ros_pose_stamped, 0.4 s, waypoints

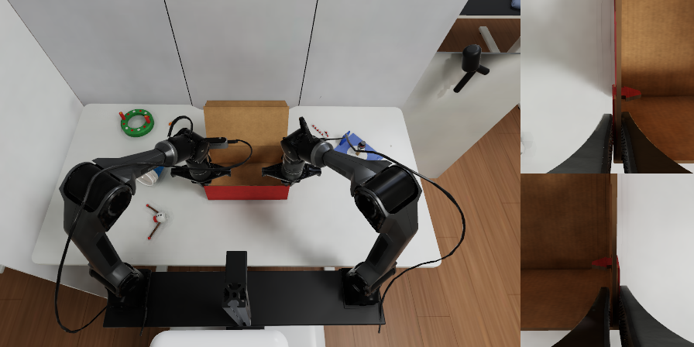R 280 -125 97, 5 0 -100, 0 -100 0, 5. L 282 126 93, 5 0 -100, 0 -100 0, 5. Camera -143 -25 933, 48 -2 -88, -1 -100 1
right_pose: {position: {x: 0.2803, y: -0.1246, z: 0.0970}, orientation: {x: -1.000, y: 0.000, z: -0.023, w: 0.001}}
right_gripper: {position: 0.0048}
left_pose: {position: {x: 0.2817, y: 0.1256, z: 0.0934}, orientation: {x: -1.000, y: -0.002, z: -0.023, w: 0.001}}
left_gripper: {position: 0.0050}

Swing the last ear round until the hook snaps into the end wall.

right_pose: {position: {x: 0.2772, y: -0.1250, z: 0.0963}, orientation: {x: -1.000, y: 0.001, z: -0.025, w: 0.000}}
right_gripper: {position: 0.0305}
left_pose: {position: {x: 0.2802, y: 0.1252, z: 0.0931}, orientation: {x: -1.000, y: -0.004, z: -0.023, w: 0.001}}
left_gripper: {position: 0.0298}
